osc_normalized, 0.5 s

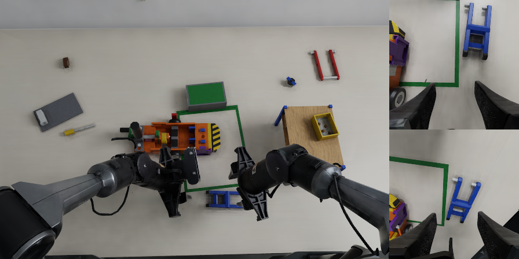R 187 -107 74, 1 29 -96, -97 -23 -8, 59. L 206 23 46, 6 -43 -90, -99 -14 0, 56. Camera 3 3 850, 41 -1 -91, -2 -100 0

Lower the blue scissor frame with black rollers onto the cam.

[-0.053, 0.034, -0.080, 0.042, 0.112, -0.262, -0.20, 0.000, 0.000, 0.000, 0.000, 0.000, 0.000, -0.13]
